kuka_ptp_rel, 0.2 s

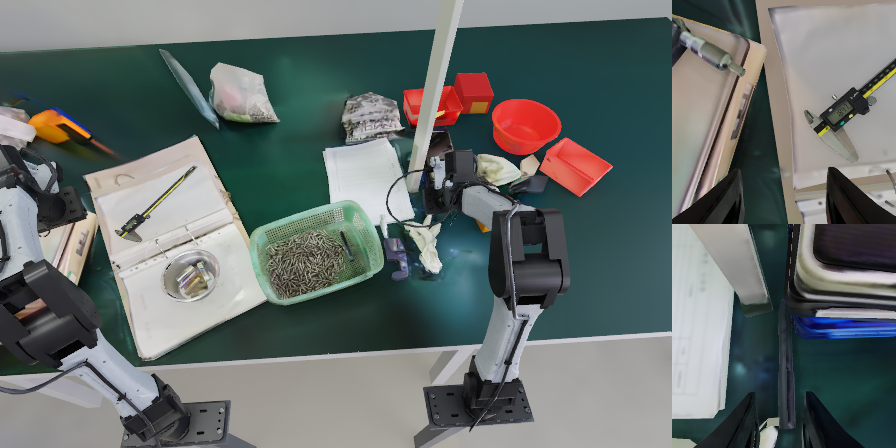R joints -1 111 73 -17 -5 -5, 485 -305 62, 58 7 -81, 10 -100 -2, 26. L joints 32 106 102 -57 6 10, 399 535 203, 47 17 -87, 34 -94 -1, 45. Camera -134 -27 882, 57 -2 -82, -6 -100 -2

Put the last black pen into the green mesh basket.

R: PTP_REL {A1 -0.14, A2 2.60, A3 0.26, A4 2.56, A5 -0.27, A6 -0.76}
R: GRIP(27.2)
L: GRIP(45.7)
